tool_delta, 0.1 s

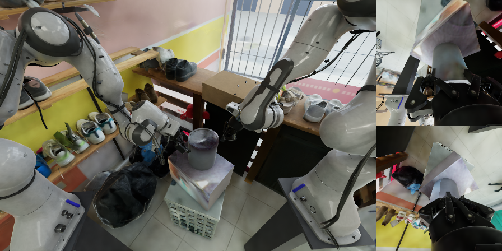R 174 653 578, -38 92 2, 8 6 -100, 0. L -15 658 545, 57 82 7, -12 0 99, 88. Camera 624, -2 69 73, 100 2 0

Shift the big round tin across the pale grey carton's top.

R500496506500500499501 L511509501497500499501
